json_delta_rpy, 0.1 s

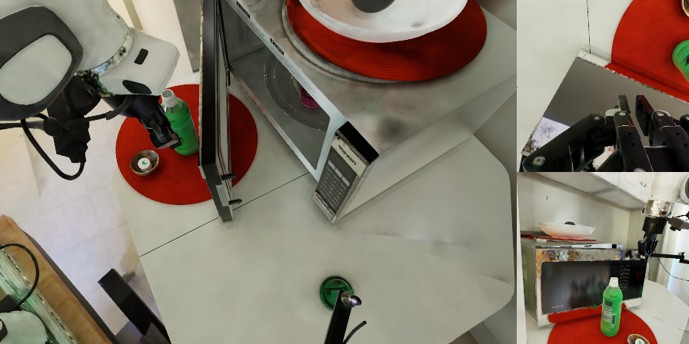R 448 -25 259, 13 -11 -99, 39 92 -5, 9. Camera 310 -344 737, 34 30 -89, 64 -77 -1

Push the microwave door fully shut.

{"arm": {"position": {"x": 9.7, "y": -9.8, "z": -0.7}, "rotation": {"roll": 0.2, "pitch": -0.5, "yaw": 0.1}, "grip": 0.00}}
